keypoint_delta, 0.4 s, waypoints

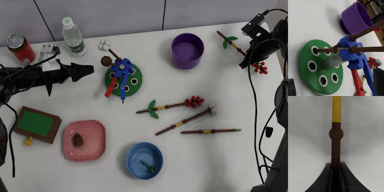R 354 973 506, -17 97 15, 75 2 66, 7. L -187 902 429, 82 44 36, 55 -75 -36, 85. Camera 1018, 0 94 35, 100 0 0

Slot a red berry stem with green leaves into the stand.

R475465464476491505466495494 L500501499500499501500499502
